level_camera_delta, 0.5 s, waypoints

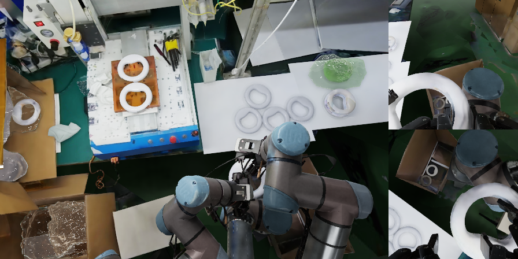R 213 848 135, 0 100 0, -73 0 -69, 61. L 186 889 29, 64 76 -1, -1 0 -100, 27. Camera 1220, 0 96 28, 100 0 0

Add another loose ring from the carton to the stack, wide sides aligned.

R500500500500500500499 L487473513499500499473
